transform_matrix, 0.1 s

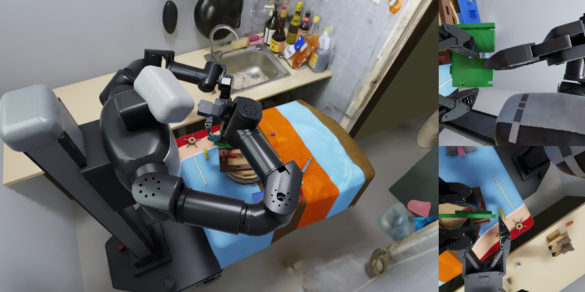R 298 53 273, -10 39 -92, 56 78 28, 31. L 292 72 243, -55 -79 -27, -82 56 5, 61. Camera 32 -555 1146, 23 53 -82, 92 -40 0
right matrix: -0.826 0.555 -0.097 0.298 0.482 0.785 0.391 0.053 0.293 0.276 -0.915 0.273; gripper: 0.031
left matrix: -0.113 -0.825 -0.554 0.292 -0.248 0.563 -0.788 0.072 0.962 0.048 -0.268 0.243; gripper: 0.061

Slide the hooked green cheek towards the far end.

right matrix: -0.825 0.556 -0.100 0.294 0.482 0.785 0.389 0.059 0.295 0.273 -0.916 0.256; gripper: 0.030
left matrix: -0.113 -0.825 -0.554 0.292 -0.248 0.563 -0.788 0.073 0.962 0.048 -0.268 0.243; gripper: 0.020
